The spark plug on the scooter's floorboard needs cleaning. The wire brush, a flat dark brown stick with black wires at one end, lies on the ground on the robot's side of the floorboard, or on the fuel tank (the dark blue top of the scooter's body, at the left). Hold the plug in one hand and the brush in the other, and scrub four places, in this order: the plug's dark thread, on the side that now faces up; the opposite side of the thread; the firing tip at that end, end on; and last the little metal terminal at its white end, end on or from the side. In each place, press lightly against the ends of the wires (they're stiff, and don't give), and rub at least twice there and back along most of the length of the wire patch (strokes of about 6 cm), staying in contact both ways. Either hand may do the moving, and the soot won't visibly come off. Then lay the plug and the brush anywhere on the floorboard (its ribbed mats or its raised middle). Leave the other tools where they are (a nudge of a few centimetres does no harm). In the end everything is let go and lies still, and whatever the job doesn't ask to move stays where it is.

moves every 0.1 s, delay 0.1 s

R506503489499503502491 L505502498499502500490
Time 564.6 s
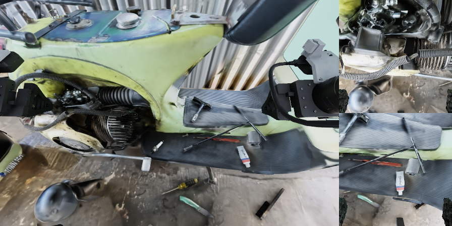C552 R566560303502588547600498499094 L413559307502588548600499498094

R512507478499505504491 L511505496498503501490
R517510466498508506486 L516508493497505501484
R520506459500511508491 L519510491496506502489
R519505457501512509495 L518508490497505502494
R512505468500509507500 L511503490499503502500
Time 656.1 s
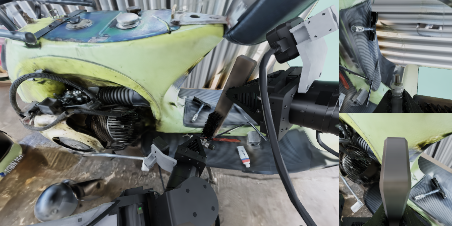C552 R526541298445546569580504560011 L515582296536521591508402520011

R509513498497502493490 L499493502501498496490
R508511500498502495490 L499493502501498496490
R506507500499502496490 L499494502501498497490
R505506500499502497490 L499493501501498497490
R504506500499501497490 L499493501501498497490
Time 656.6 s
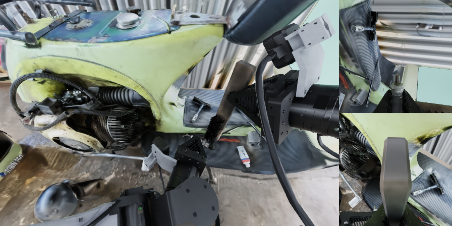C552 R527542297447549569580502560011 L515582296536521591508402520011

R503505500 L499493501501499497490
R501503499 L500495501
R500503499 L500495501
R499502499 L500496500
R498501499 L500498500
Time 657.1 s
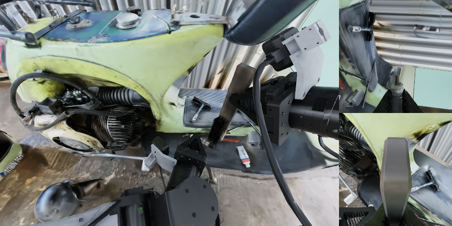C552 R528544297450551570581499559011 L515581296536520591506402519011

R497499500
R497498500
R498498500
R498498500
R498498500
R498498500
R497513499497500500490
R497525498494500498490
R497527497494500497490
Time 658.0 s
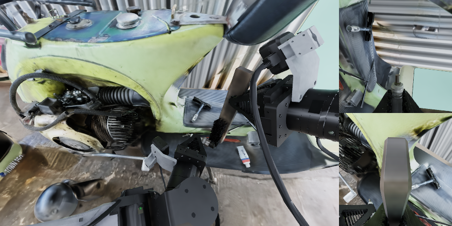C552 R528547297451554568581499559011 L515581297536519591505402519011

R498524497494500497490
R499520497495500498490
R499518497496499498490
R499517497496499498490
R498513497497499499490
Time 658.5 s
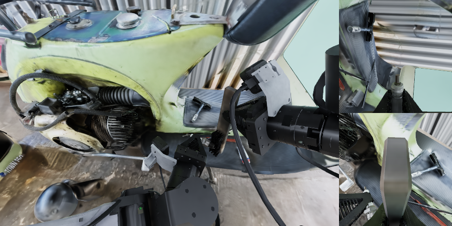C552 R529557297454561564581500558011 L515581296535519591506402519011

R498508497 L501498499
R498507498498499499490 L501498499
R498507499 L501498500
R498508499498499499490 L500498500
R498511499497500499490 L501498500
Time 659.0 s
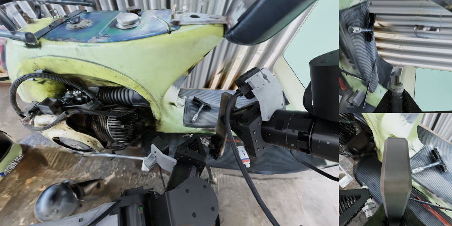C552 R529561297455564563581499559011 L514581296535520591506402519011

R498508499 L501498499
R497506499
R498504500
R498503500
R498503500
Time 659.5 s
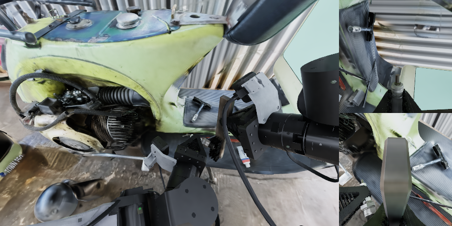C552 R529563297456565562581500558011 L515581296536520591506402519011

R497503500
R498502500
R498502500
R498502500
R498502500
R498502500
R498502500
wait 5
R494486503503499501490
R489472508506499503490
R491454507509499506490
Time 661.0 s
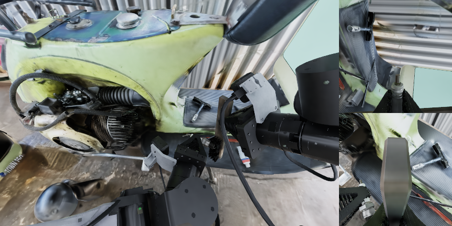C552 R529563297456565562582500558011 L515581296536519591505402519011

R495437503513499510490
R500433497515499512490 L503502498
R504438493514499512490 L502507498499502504490
R505452492511499510490 L502510498499501505490
R504459492509499509490 L501510499499501506490
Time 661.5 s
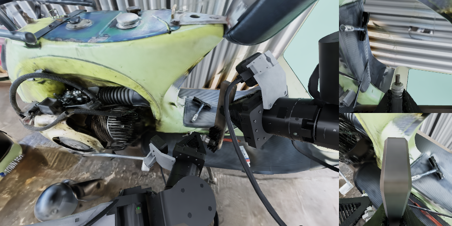C552 R527554299455561565582499558011 L514578297535516592500402518011

R503463493508499508490 L500510500499500506490
R503465494508499508490 L499509500499500506490
R503465495508499508490 L499509500499500506490
R503465495508499508490 L499509500499500505490
R502468495507499507490 L499508501500499504490
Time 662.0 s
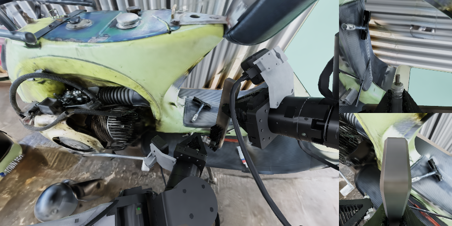C552 R528551298453558566581499558011 L515579296536518592502402518011

R502479497505500505490 L499505501
R500492501502500503490 L500503501
R499501503 L500502501
R498502503
R498502502
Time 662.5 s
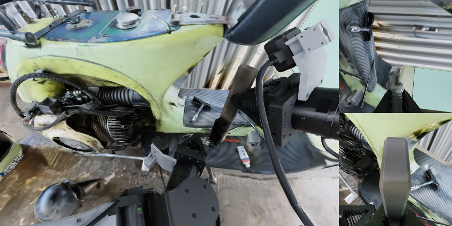C552 R529544297450552569581500559011 L515580296536519591505402519011

R497502502
R498502502
R498502502
R497502502
R497502502
R497502501
R498503501
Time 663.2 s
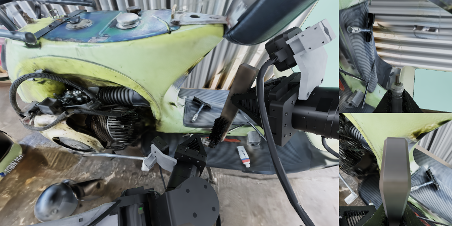C552 R529544297450551570581500559011 L514581297535519592506402519011

R498503501
R498503501
R498503501
R498503501
R499502500
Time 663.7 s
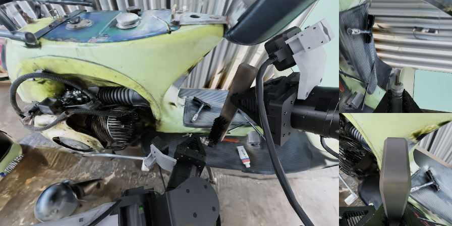C552 R529543297449551570581500559011 L514581297534519592506402518011

R499502500
R499502500
R500517499496500497490
R500529498494500495490
R501530497493500495490 L501498499
R502533495492500494490 L501495499500501496490
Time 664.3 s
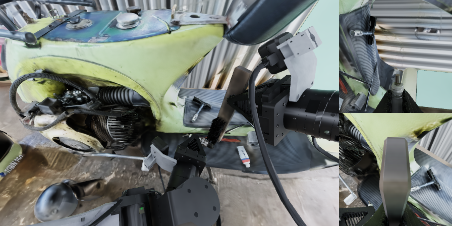C552 R528546298450552569581501559011 L514582297534520592508402518011

R504534493491500492490 L500494500500500496490
R505538492490500491490 L500493500500500496490
R506538490490500491490 L500492501500500495490
R507537489489499490490 L500491501500499495490
R507534488490499490490 L499491501500499496490
